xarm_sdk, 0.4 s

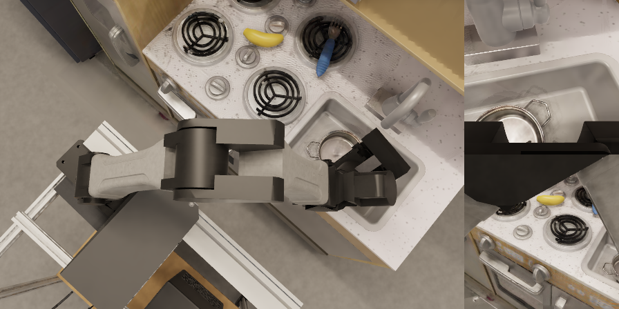R 365 -340 26, 72 -13 -69, -18 -98 -1, 26. Camera 96 -237 884, 14 13 -98, 67 -74 0
arm.set_servo_cartesian([364.7, -340.3, 26.4, -179.2, -46.6, -11.1])
arm.set_gripper_position(304)

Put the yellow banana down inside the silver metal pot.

arm.set_servo_cartesian([366.5, -343.2, 56.0, -179.7, -47.4, -11.0])
arm.set_gripper_position(467)
